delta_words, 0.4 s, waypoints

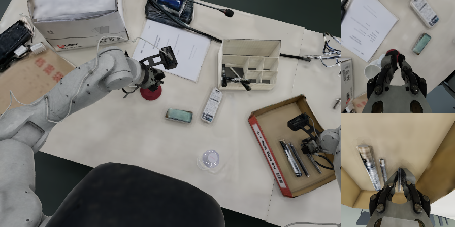R 524 996 100, 0 100 0, 88 0 48, 7. L -40 854 323, 46 87 18, 36 0 -93, 0. Camera 1012, 0 97 23, 100 0 0

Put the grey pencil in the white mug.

R right 0 tipaway 0 close 7 L left 30 away 20 tipaway 0
